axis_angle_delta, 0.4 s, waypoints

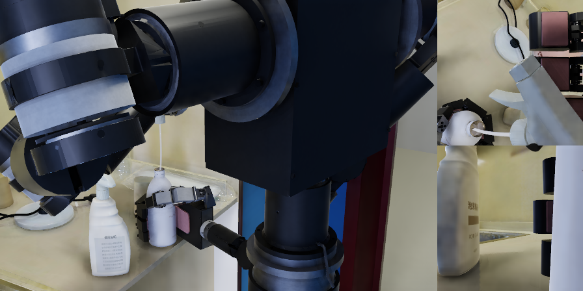R 531 -36 111, 61 26 75, 72 22 -66, 12, tips -22 94 157, -25 110 139, -35 128 114, -30 149 91. L 536 -105 339, 16 -80 -58, -96 -25 9, 13, tips -21 -99 156, -23 -127 144, -39 -130 108, -40 -146 81. Base. Camera -518 816 757, 64 -69 -34, -73 -68 0

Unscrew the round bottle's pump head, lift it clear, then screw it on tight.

right position: 0.0 0.0 0.0; rotation: -0.18 -0.35 0.92 0.1; gripper: 1.1; thumb: 0.1 0.0 0.1; index: 0.1 0.1 0.1; middle: 0.0 0.0 0.0
left position: 0.0 0.6 -6.3; rotation: 0.14 0.80 0.58 0.1; gripper: 1.2; thumb: 0.0 0.0 0.0; index: -0.1 0.0 0.0; middle: 0.0 0.1 0.0; ring: 0.0 0.0 0.0
base: 0.0 0.0 0.0
